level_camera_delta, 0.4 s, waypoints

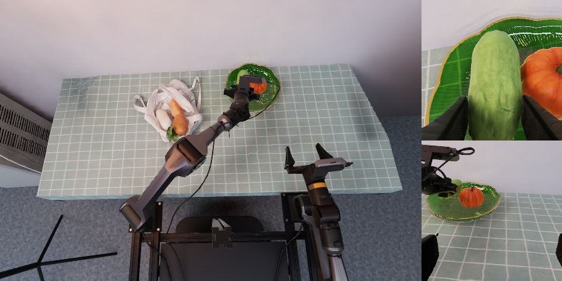R 311 762 212, -10 24 96, 99 -3 11, 98. L 124 869 518, 10 62 78, 99 4 -16, 42. Camera 941, -1 95 30, 100 1 0

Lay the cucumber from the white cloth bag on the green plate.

L502516507500499499458
